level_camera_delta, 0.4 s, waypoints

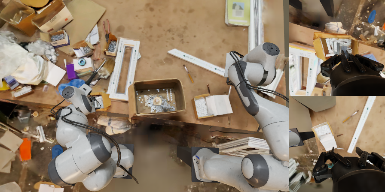R 515 974 328, 0 100 0, 20 0 98, 87. L -398 1188 205, -1 100 2, -99 0 -14, 12. Camera 1285, 0 98 20, 100 0 0

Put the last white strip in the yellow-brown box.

R500500500500500500501 L490512513504501500488
